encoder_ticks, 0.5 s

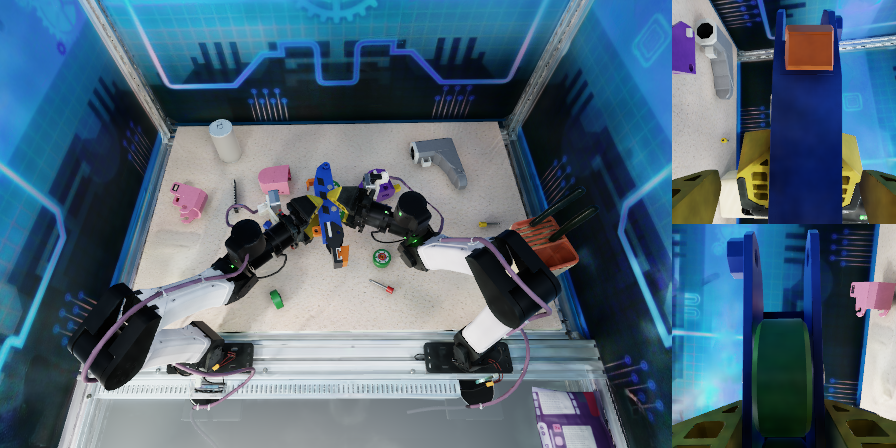R joints 33 92 37 61 -36 90, 304 12 238, 35 93 8, 9 5 -99, 33. L joints -37 71 24 47 13 -86, 280 43 231, 64 -77 -1, -6 -6 100, 71. Camera -164 -8 951, 49 1 -87, 0 -100 -2
2424,3096,2466,2741,1636,3068,33,1622,2854,2316,2584,2192,1072,71

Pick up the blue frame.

2424,3096,2466,2741,1636,3068,19,1613,2874,2322,2618,2186,1074,71
